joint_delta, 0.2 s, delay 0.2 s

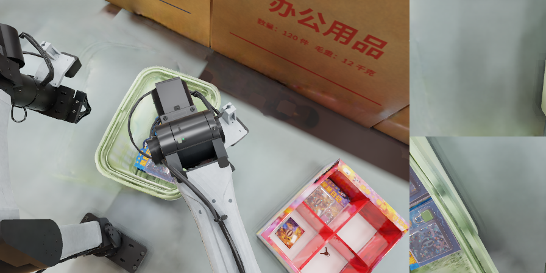R joints 49 112 123 -93 10 68, 273 68 250, 23 0 -97, -34 -94 -8, 82. L joints 45 86 89 -78 9 33, 237 398 238, 30 7 -95, 18 -98 -2, 82. Camera 147 -5 783, 30 16 -94, 48 -87 0

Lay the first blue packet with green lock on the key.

R566578603516487411501 L544521519495532552501
